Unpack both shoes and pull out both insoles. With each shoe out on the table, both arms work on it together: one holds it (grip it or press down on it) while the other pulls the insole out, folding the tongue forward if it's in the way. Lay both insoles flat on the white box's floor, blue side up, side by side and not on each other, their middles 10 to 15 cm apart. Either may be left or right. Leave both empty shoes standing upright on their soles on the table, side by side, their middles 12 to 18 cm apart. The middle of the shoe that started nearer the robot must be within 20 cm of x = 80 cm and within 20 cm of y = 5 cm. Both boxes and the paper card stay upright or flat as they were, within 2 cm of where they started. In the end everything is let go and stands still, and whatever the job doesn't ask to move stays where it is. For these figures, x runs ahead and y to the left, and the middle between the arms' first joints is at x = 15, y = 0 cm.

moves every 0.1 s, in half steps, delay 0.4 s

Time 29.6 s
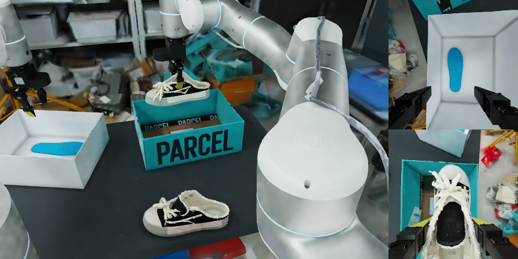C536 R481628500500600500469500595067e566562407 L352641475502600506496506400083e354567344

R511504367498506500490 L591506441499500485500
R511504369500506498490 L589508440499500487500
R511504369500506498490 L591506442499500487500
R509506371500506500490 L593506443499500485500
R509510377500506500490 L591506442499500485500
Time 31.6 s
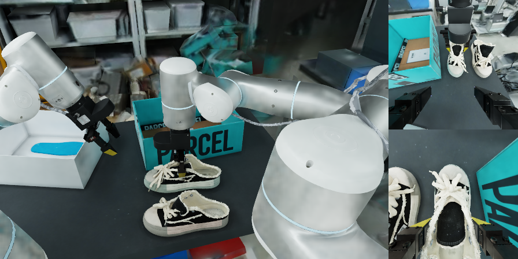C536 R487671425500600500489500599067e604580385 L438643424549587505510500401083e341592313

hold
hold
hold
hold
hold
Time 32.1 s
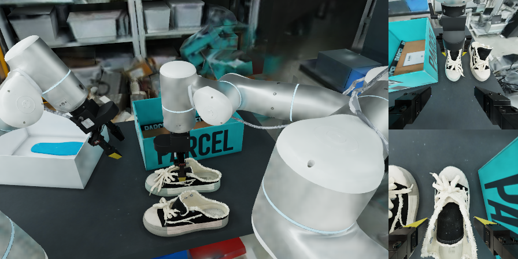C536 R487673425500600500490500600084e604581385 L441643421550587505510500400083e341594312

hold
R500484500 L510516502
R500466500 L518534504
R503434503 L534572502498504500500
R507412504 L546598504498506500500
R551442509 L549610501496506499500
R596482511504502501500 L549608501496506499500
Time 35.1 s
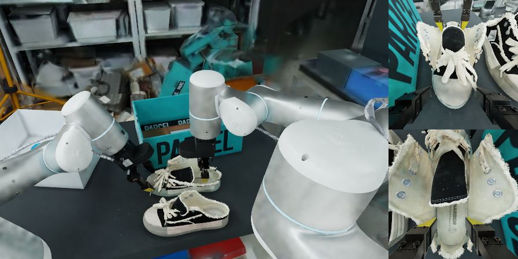C536 R507681427500600500492500600056e616584371 L463683423550587504507501400083e350614324

R502522498 L500500498500500500460
R502522498 L500500498500500500460
R503518497
R502512498
R502506498
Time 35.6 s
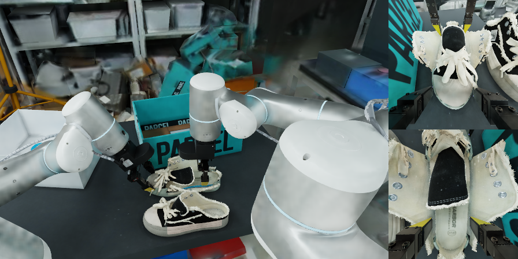C536 R506683428499600500493499600068e616586371 L463684423550586504507500400078e350614325

R502504498498500498460
R502504498498500498460
R502504500500500498460
R502504500500500500460
R502504498500500500460
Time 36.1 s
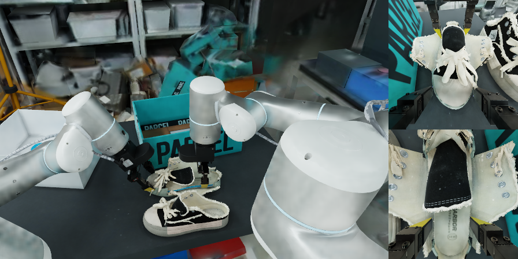C536 R506685428499600500493500600062e616587371 L463684423550586504507500400078e350614325

R502502498
R502502498
R502502498
R502502498
R502502498
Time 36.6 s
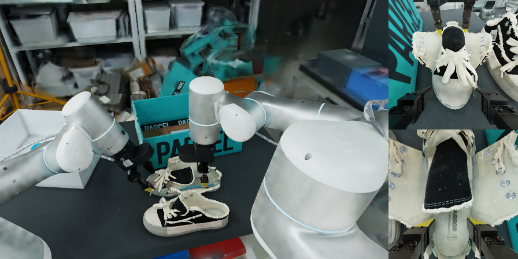C536 R506685428500600500493500600056e615586372 L463684423550586504507500400078e350614325

R502502498
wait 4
R500496500499500494490
R498488500501500488490
R491472502502498480490
R485458503502498472490 L498502502
R482446506505496470490 L497502503
R481440510505494470490 L497502503
R506444512503496476490 L498502502
R522450513504496482490 L498500502
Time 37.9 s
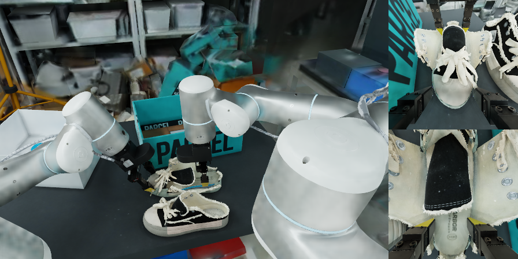C536 R508683426512599499495501600056e611581378 L463684423550586504507500400077e350614324

R541448511505498479490 L497500503
R545440508504498474490 L497502503
R541428509504498472490 L498502502
R541420511504498472490 L498502502
R542414512503498486490 L497502503
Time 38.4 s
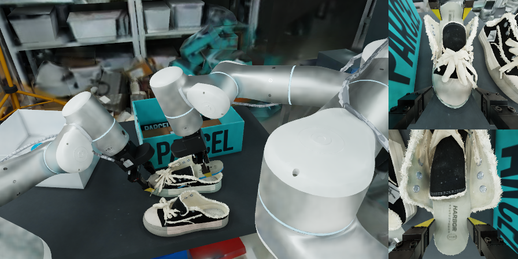C536 R513671427536593502493501600056e600566388 L463684423550586504507500400077e350614324

R547410511 L498502502
R564416508501502521490 L498502502
R572424508499502539490 L498502502
R527440490496504552490 L498502502
R473454473494504562490 L498502502
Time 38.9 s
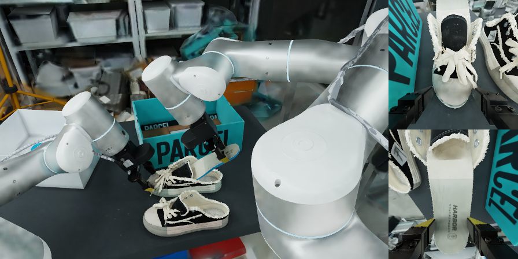C536 R527654428555584503492502600056e598552385 L463684423550586504507500400077e350614324

R434460465493498566490 L498502502
R428460463493500566490
R424460463491500566490 L498500502500500500514
R424462463491498566490 L498500502500500500508
R426462463491498566490 L496478501500498500506
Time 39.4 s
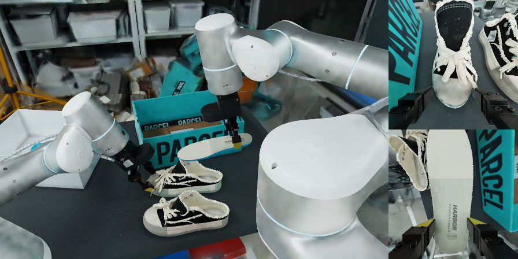C536 R530639425517599498490503599056e622562359 L463684423550586504507500400077e350614324

R427462461491498566490 L496454499
R425464459489498565490 L497408495502500492500
R424466456489498565490 L498378489503500486500
R424466456489498565490 L501366476507496469500
R424464456487496565490 L507366459510494455500
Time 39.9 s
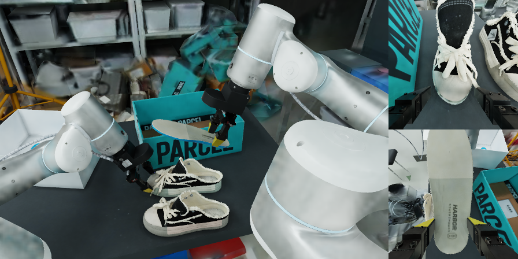C536 R510629416458590490485504599056e629594341 L462683423549587504508499400083e349613323

R424464456487496565490 L502376445509492449500
R422464456489496565490 L503378441510492447500
R424464454488496563490 L505376440508492446500
R428464455488496563490 L505376440508492446500
R448474468492498545490 L505376442510492447500
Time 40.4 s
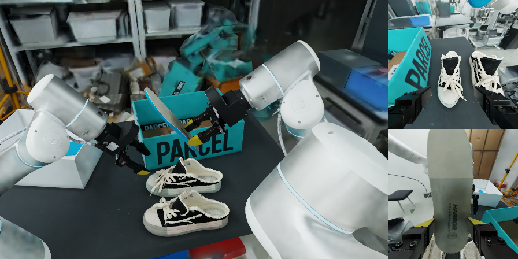C536 R490620406416551482480503598056e620629325 L462654417569572508510501401083e347615308

R466484478491498529490 L505376440509492449500
R487488493497500514490 L505380442507492450500
R496496499 L505382442509494451500
R503496505 L504414456508496465500
R503496505 L503442470505496477500
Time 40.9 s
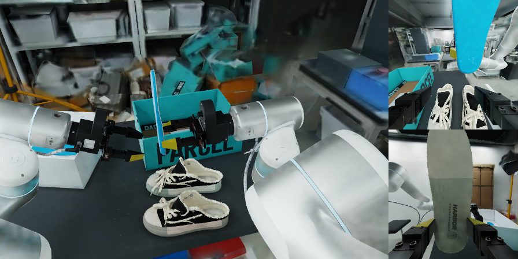C536 R474612396403504477477500597056e600654311 L463624404593532518518501402083e355634281

R501496504 L502466484503498488500
R501496504 L502484492
R503496505 L501490496
R503496505 L501492496
R501496504 L501492496
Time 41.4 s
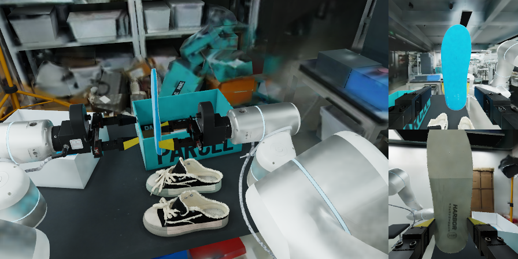C536 R473612395403500477477501597056e597656309 L463604394597501523523500403083e368646266

R501496504 L500492498
R503496505 L500492498
R503496505 L500492498
R501496504 L500492498
R501496504 L500492498
R503496505 L502494498
R503496505 L502496498
R501496504
R501496504
R503496505
R503496505 L512498501
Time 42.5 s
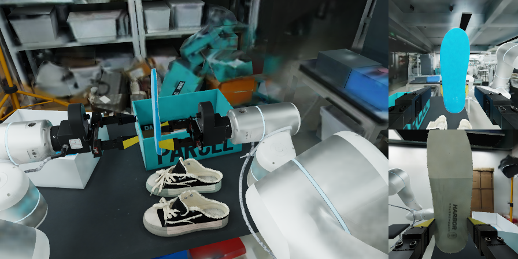C536 R473612395403500477477501597056e597656309 L463603394597500523523500403083e369647265

R501496504 L526500502
R501496504 L549502503
R503496505 L561502503
R503496505 L555502502
R501496504 L541500501
R501496504 L526502504
R503496505 L516502504
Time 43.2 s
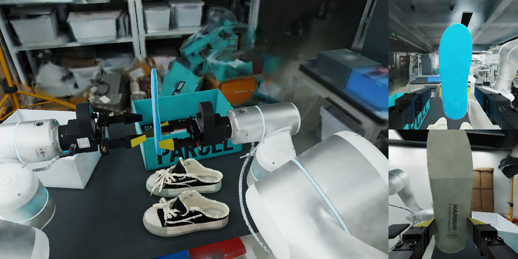C536 R473612395403500477477501597056e597656309 L469603395597500524524500403083e370649268

R503496505 L507504504500500500460
R501496504 L503504503500500500460
R501496504 L502504502500500500460
R503496505 L502504498500500500460
R503496505 L502504498500500500460
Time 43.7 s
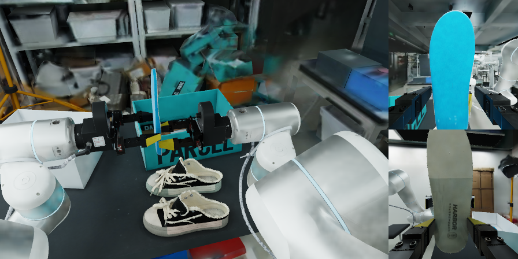C536 R473612395403500477477501597056e597656309 L477603395597500523523500403076e371652273

R503496505 L502504498500500500460
R503496505 L502504498
R503496505 L502504498
R501496504 L500504500
R501496504 L500504500
